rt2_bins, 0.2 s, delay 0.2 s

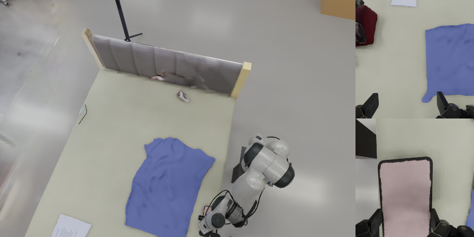R 226 116 25, 2 2 -100, 100 1 2, 77. L 346 351 385, 46 0 -89, -3 -100 -2, 89. Camera 417 149 1626, 9 -38 -92, -97 -24 0

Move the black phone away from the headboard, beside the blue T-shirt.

0 128 128 128 128 128 128 149 128 128 128 128 128 128 0
